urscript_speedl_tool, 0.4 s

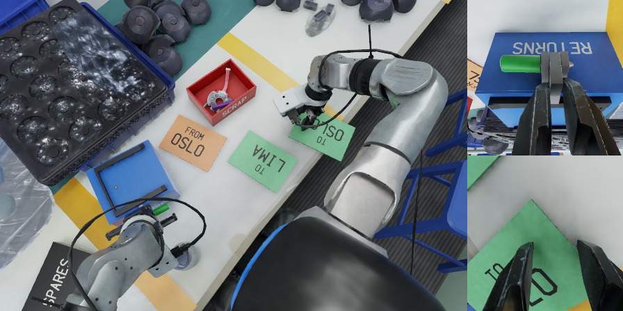R 165 675 303, -14 96 -24, -32 19 93, 33. L -175 593 66, -22 90 38, -87 0 -50, 8. Camera 690, 0 95 31, 100 0 0

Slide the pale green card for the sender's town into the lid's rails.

speedl(in_tool([-0.013, -0.012, 0.000, 0.00, 0.00, 0.00]), a=5) # right
rq_move(150) # right
speedl(in_tool([0.000, 0.000, 0.000, 0.00, 0.00, 0.00]), a=5) # left
rq_move(255) # left
